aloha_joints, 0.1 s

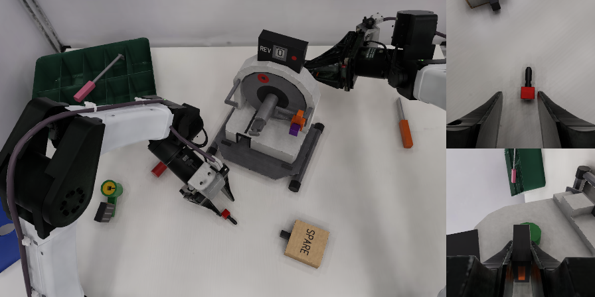R joints 2 122 86 5 -60 62, 490 -123 180, 40 88 -26, -10 -24 -97, 16. L joints -25 122 76 -62 58 116, 242 50 40, -51 -70 -49, -78 62 -8, 36. Camera -3 6 703, 50 7 -86, 4 -100 -5
[-0.441, 2.130, 1.320, -1.089, 1.017, 2.019, 0.43, 0.042, 2.130, 1.496, 0.086, -1.041, 1.089, 0.19]

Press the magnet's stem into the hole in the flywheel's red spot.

[-0.442, 2.183, 1.325, -1.094, 1.015, 2.018, 0.42, 0.042, 2.130, 1.496, 0.086, -1.041, 1.089, 0.04]
